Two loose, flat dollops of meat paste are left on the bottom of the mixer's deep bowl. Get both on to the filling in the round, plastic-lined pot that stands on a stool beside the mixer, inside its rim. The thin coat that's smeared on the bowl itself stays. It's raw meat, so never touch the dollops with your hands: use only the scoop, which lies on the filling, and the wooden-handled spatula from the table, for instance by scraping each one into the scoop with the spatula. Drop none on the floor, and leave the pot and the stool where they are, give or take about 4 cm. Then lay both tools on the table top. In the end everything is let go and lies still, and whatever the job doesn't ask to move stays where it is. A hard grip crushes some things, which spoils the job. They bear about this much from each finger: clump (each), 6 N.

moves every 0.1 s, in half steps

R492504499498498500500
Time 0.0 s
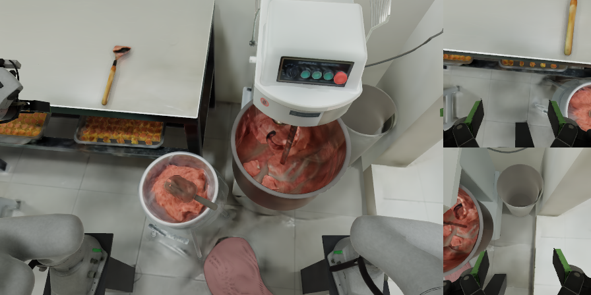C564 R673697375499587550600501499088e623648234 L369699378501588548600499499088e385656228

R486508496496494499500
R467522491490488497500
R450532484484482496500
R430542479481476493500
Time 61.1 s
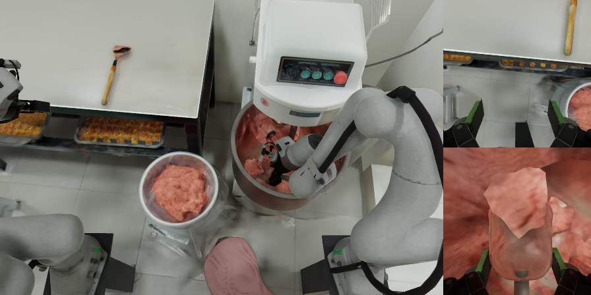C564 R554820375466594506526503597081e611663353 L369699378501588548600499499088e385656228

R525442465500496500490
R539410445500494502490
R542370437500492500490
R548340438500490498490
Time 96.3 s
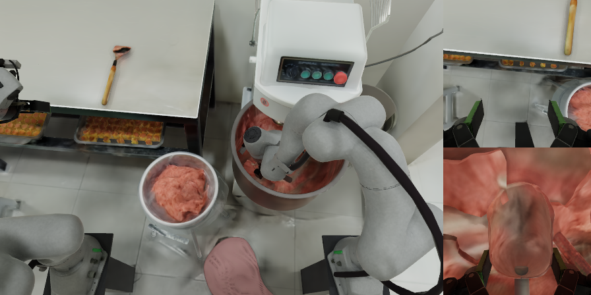C564 R560839388532595500561479577080e580675349 L369699378501588548600499499088e385656228

R506500485
R505500491
R503500496
hold
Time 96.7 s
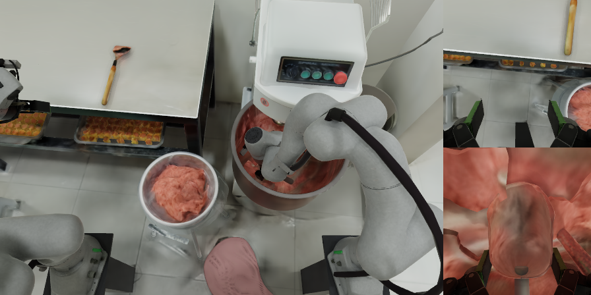C564 R561839386532595499561481577080e581675349 L369699378501588548600499499088e385656228

hold
R497498504
R497498504
R497498504
R497498504
R497498504
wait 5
R500502512502504498490
R498502524505506497490
R492506523508510503490
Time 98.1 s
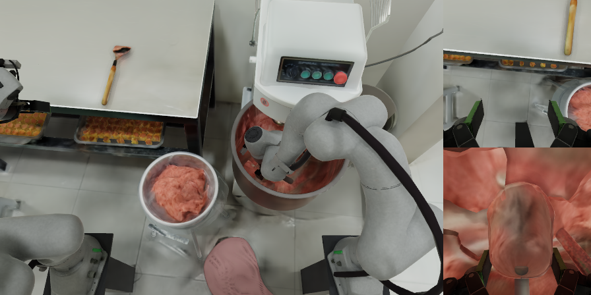C564 R561839386532595498562481576080e581675349 L369699378501588548600499499088e385656228

R487512520508514511490
R489514504506516511490
R491514493503518509490
R497512479499516506490
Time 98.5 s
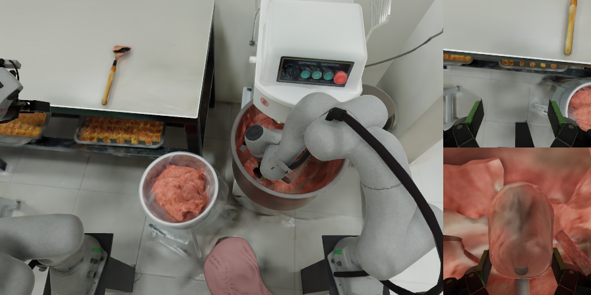C564 R559838387529596498566481573080e581675349 L369699378501588548600499499088e385656228

R496512471497516506490
R495510469495516507490
R495508469495516507490
R496506471495516507490
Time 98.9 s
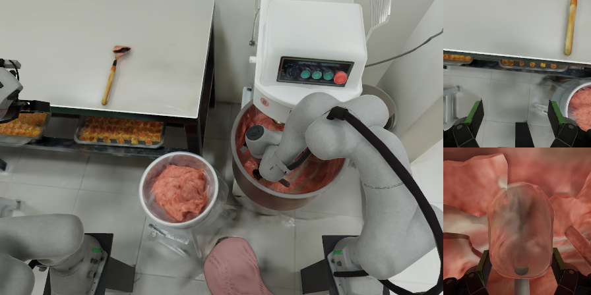C564 R559839384527596494570485570080e582675350 L369699378501588548600499499088e385656228

R498506471497514506490
R498504471497514506490
R499504469497514506490
R496502473497512506490
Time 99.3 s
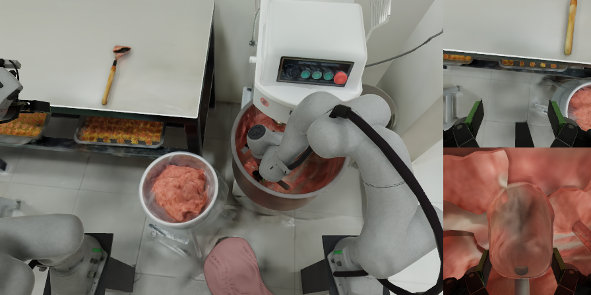C564 R559839381526596491573487567080e583675350 L369699378501588548600499499088e385656228

R497502479499510506490
R498502486499508504490
R498502490501506504490
R497502491501506504490
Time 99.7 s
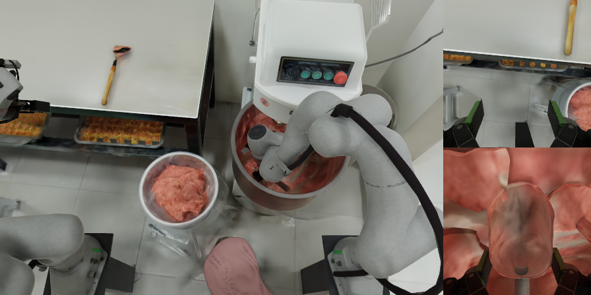C564 R559839380525596489574488566080e584674351 L369699378501588548600499499088e385656228

R497502491501506504490
R499502494
R499502496
hold
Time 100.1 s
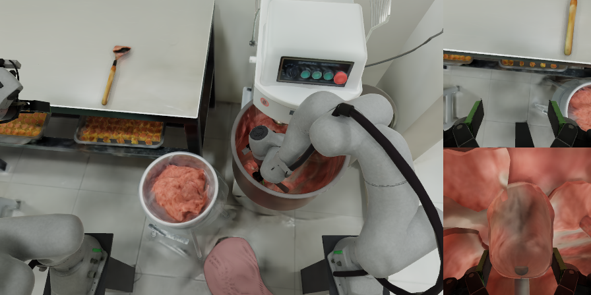C564 R558840379523597489576489564080e585674351 L369699378501588548600499499088e385656228

hold
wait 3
R499500492498500500490
R498500484496502501490
R498498475493506503490
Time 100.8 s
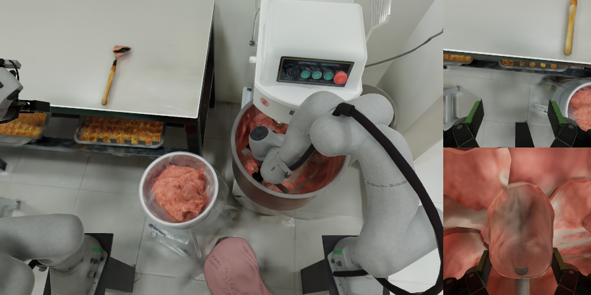C564 R558840378522597488577490564080e585674351 L369699378501588548600499499088e385656228

R497498469493508503490
R499498469491508503490
R498498471493508503490
R498498475493508503490
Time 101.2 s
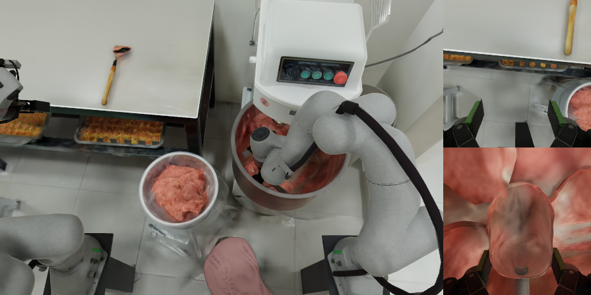C564 R558839374521597485579493561080e587674352 L369699378501588548600499499088e385656228

R495498477493508503490
R495498477493508503490
R495496479493508503490
R496496485496506501490
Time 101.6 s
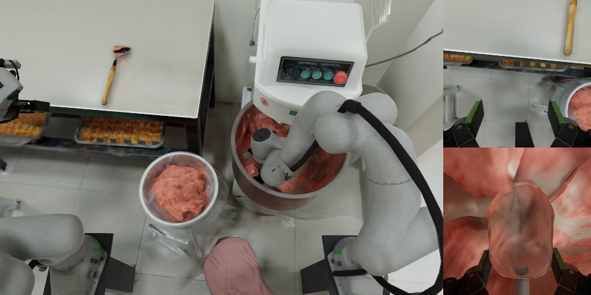C564 R557839371519596482581495559080e588673352 L369699378501588548600499499088e385656228

R499496492
R502498498
R502498498
hold
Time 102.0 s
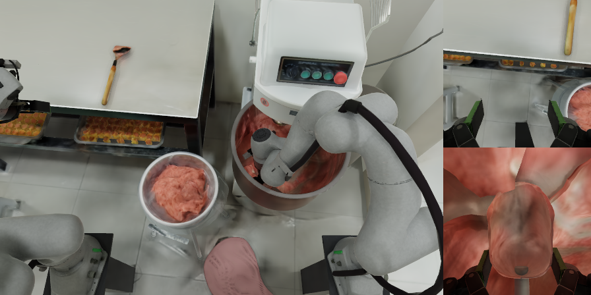C564 R557839370519596481581496559080e588673352 L369699378501588548600499499088e385656228

hold
hold
hold
hold
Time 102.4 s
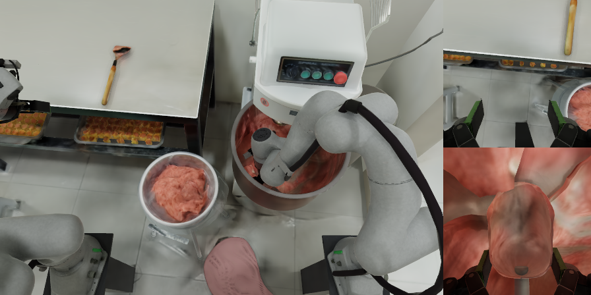C564 R557839370519596481582496557080e588673352 L369699378501588548600499499088e385656228

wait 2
R504498499
R509496495498494500490
R517486492500488502490
R524476489501482504490
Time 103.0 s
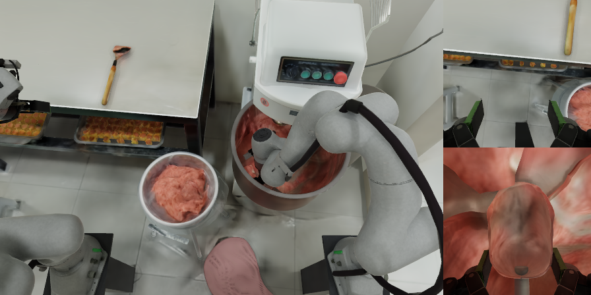C564 R558839369519596480581496559080e588672351 L369699378501588548600499499088e385656228

R531460495505472509490
R536448501508466511490
R536436505512458516490
R533430507513454518490
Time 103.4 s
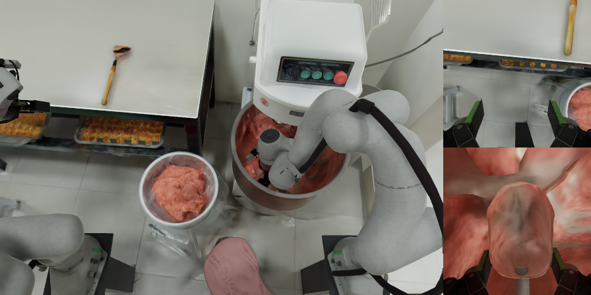C564 R561832368515598485572500570080e591665348 L369699378501588548600499499088e385656228

R525426506513450522490
R521424505511448522490
R518424505511448524490
R513424506511446524490
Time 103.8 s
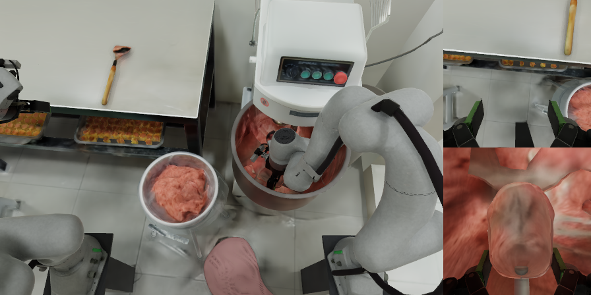C564 R564822369506600493554503584080e598656343 L369699378501588548600499499088e385656228

R512416500509446520490
R515410496508446513490
R520396491508446503490
R526386488507444495490
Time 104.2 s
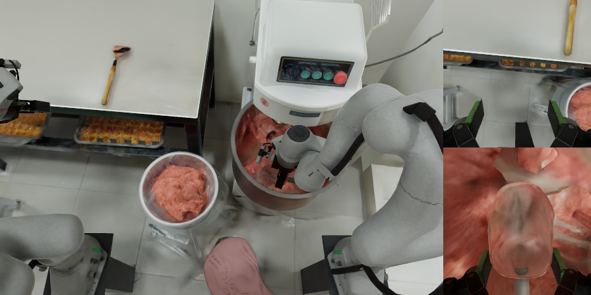C564 R565810367500600496531504595080e607647336 L369699378501588548600499499088e385656228

R539376486506448489490
R549370485506454487490
R565364487506466489490
R578362489508476489490
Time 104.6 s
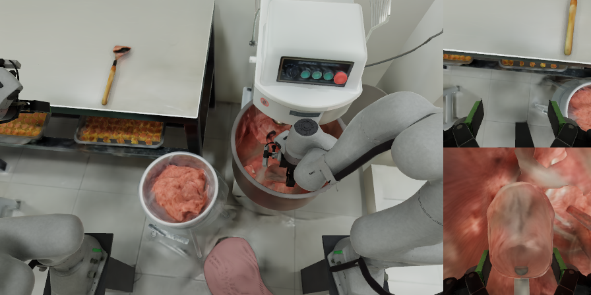C564 R571794364503600495511505599080e611636317 L369699378501588548600499499088e385656228

R597374498509484491490
R609382504511490492490
R609414514511492492490
R600444521509494495490
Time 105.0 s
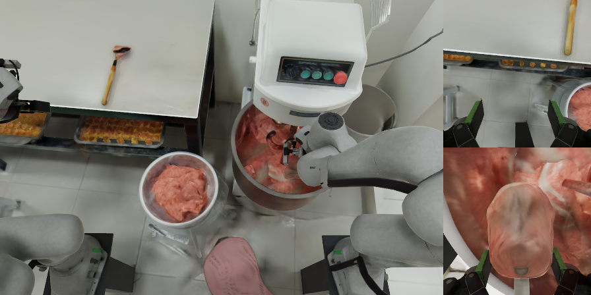C564 R588781362508600497508502600080e608630290 L369699378501588548600499499088e385656228

R575470523506494499490
R549504522
R533524525
R514522530501496504490
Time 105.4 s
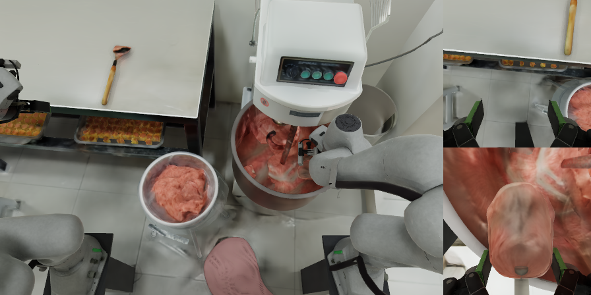C564 R600780362509600499509500600080e608630285 L369699378501588548600499499088e385656228

R498534530501494504490
R485540530501492504490
R479540531501492504490
R474540528
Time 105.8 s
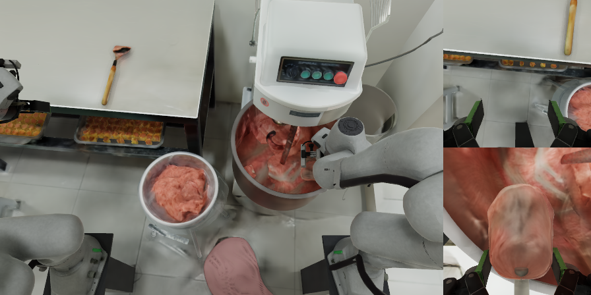C564 R602784363509600501507499600080e609630291 L369699378501588548600499499088e385656228

R472540524
R471542520497500506490
R471542516495500505490
R472542512493500507490
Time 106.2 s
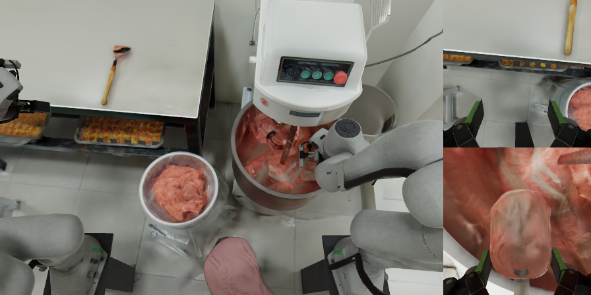C564 R602786364510599502506497600080e610630296 L369699378501588548600499499088e385656228

R474542510493500507490
R474540510493500507490
R474536510495502507490
R474530510495502507490
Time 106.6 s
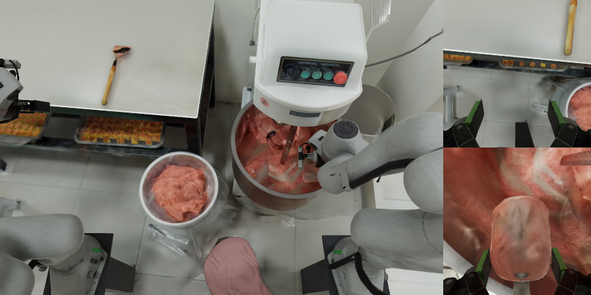C564 R602789364510600502505498600080e612630301 L369699378501588548600499499088e385656228

R476524511495502507490
R478520513495500505490
R480518513495500505490
R480516513
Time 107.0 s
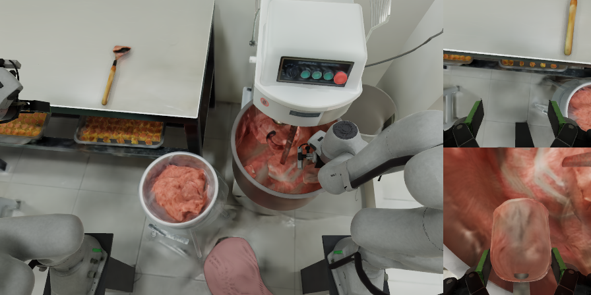C564 R601790364509600501506499600080e614631303 L369699378501588548600499499088e385656228

R482516513
R484512514
R486508512
R491504509
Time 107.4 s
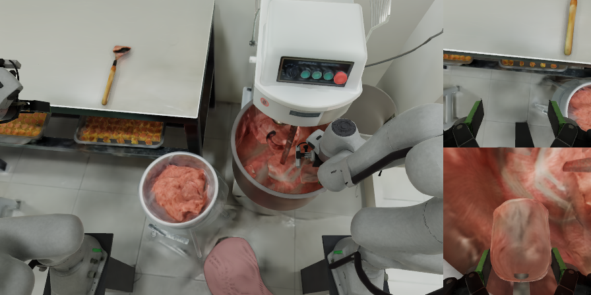C564 R599792365507600499506501600080e616632308 L369699378501588548600499499088e385656228

R495498505
R500496500
R504494499
R505494497
R505494497
R505494497
R505494497
R505494497
R505494497
R505494497
R497482495
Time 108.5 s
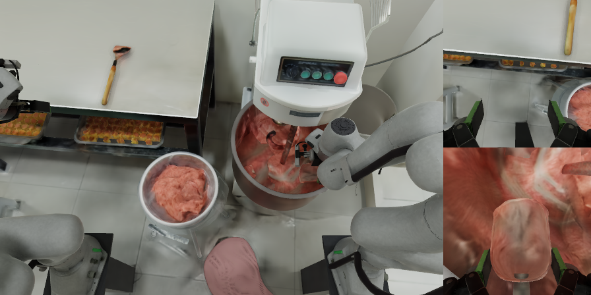C564 R598793366506600499506501600080e616632309 L369699378501588548600499499088e385656228

R486472496
R475458494
R467448493
R467446491
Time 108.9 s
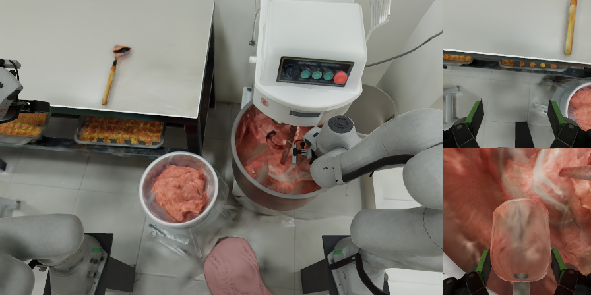C564 R595788366507600499507501600080e612631302 L369699378501588548600499499088e385656228

R469448491
R479464491
R489480492
R495494491
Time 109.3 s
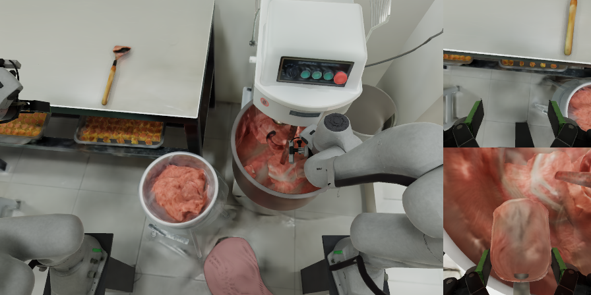C564 R592782366509600501507498600080e609630293 L369699378501588548600499499088e385656228

R497500491
R495502493495498503490
R493502495
R492502497
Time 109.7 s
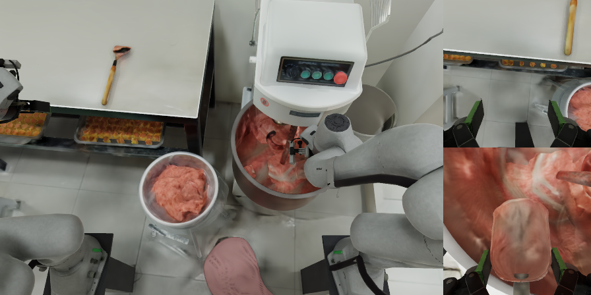C564 R592782365508600500506499600080e609630292 L369699378501588548600499499088e385656228

R494500497
hold
hold
hold
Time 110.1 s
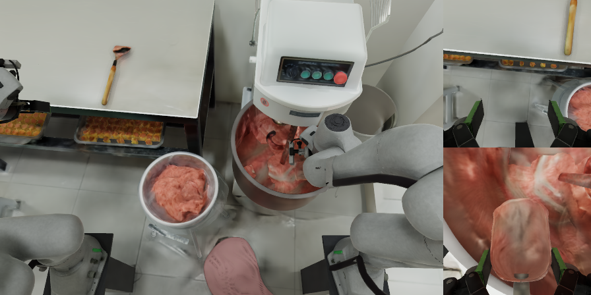C564 R592783364508600499506500600080e608630292 L369699378501588548600499499088e385656228

R499500504
R499500504
R499500504
R499500504
R501500504
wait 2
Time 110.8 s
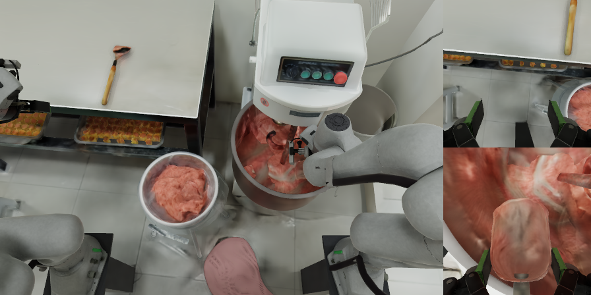C564 R592782365507600500506500600080e608630292 L369699378501588548600499499088e385656228

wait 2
R496500499e502500502
R490496502500502502490e504500501
R477492505e508498499
R463486507501504504490e515498496
R449480504503508507490e521498495
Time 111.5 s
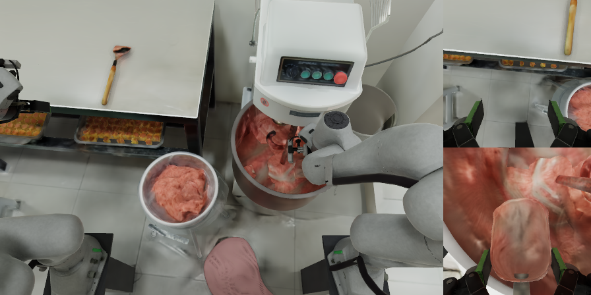C564 R589781366506600500506500600080e609630292 L369699378501588548600499499088e385656228

R437476503503510509490e525496496
R429476500503512509490e529496498
R428474497501512506490e528498500
R428474493501512506490e530498504
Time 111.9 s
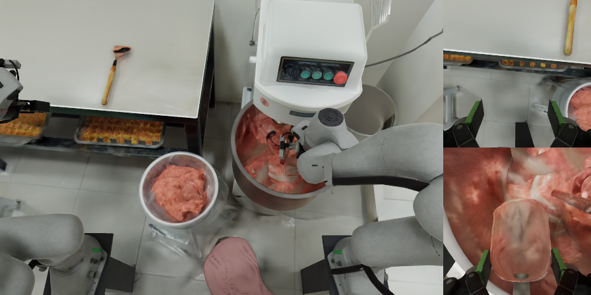C564 R579777366501600501510499600080e613629292 L369699378501588548600499499088e385656228

R430476492499512506490e529498506
R437480489499512504490e529498510
R444482485497512504490e527500512
R452486485498510502490e522500513
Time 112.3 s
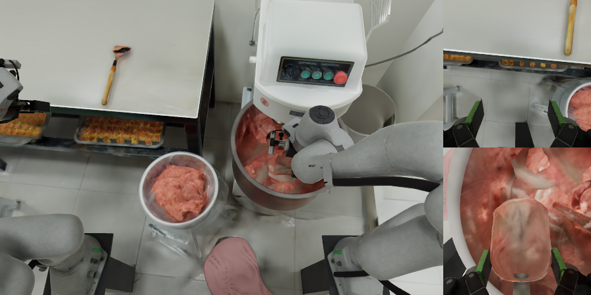C564 R569774365497600500514501599080e616629293 L369699378501588548600499499088e385656228

R462490486498510502490e520500513
R472492488498508500490e517500511
R485496492498508498490e513500508
R495498493500506498490e509500505
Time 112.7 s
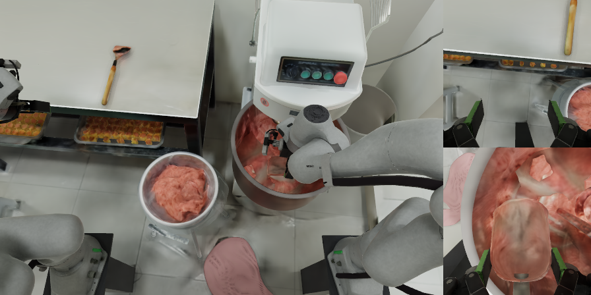C564 R563772364496600498517503599080e618629294 L369699378501588548600499499088e385656228

hold
R506502499
R506502499
R506502499
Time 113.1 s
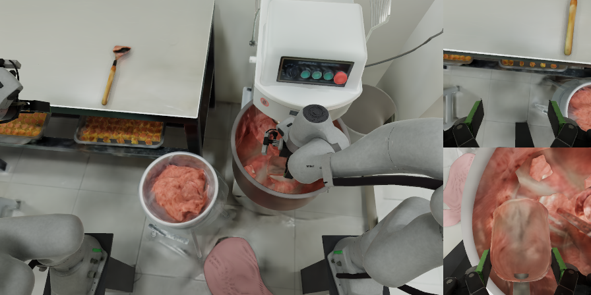C564 R563772364496600498518502598080e618629295 L369699378501588548600499499088e385656228

R505502497
R503502496
R503500496
R503500496
